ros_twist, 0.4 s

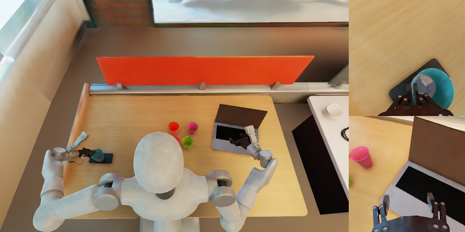R 348 -440 204, 75 30 -59, 36 -93 -1, 71. L 323 495 85, 39 -41 -82, -59 -80 12, 4. Camera -139 -29 1341, 50 -2 -87, -3 -100 0

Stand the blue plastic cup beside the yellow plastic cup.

right_twist: {linear: {x: 0.000, y: 0.000, z: 0.000}, angular: {x: 0.00, y: 0.00, z: 0.00}}
right_gripper: {position: 0.071}
left_twist: {linear: {x: 0.002, y: -0.001, z: 0.077}, angular: {x: 0.00, y: 0.00, z: 0.00}}
left_gripper: {position: 0.000}
